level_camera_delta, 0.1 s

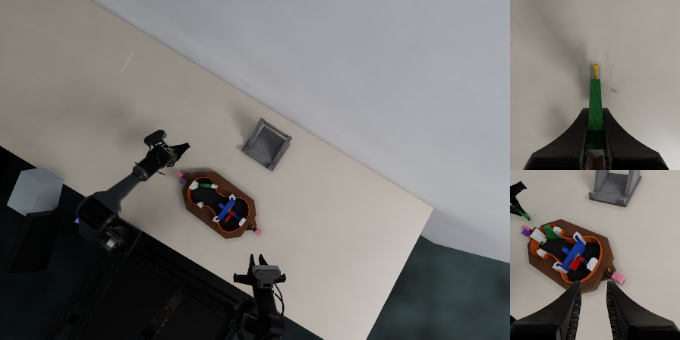R -1 1070 -201, -16 72 67, 96 28 -7, 24. L -328 1255 165, -7 99 16, 87 -2 49, 11. Camera 1314, -1 100 8, 100 1 0

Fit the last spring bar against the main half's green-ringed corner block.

R500500500500500500501 L517450467491495483489
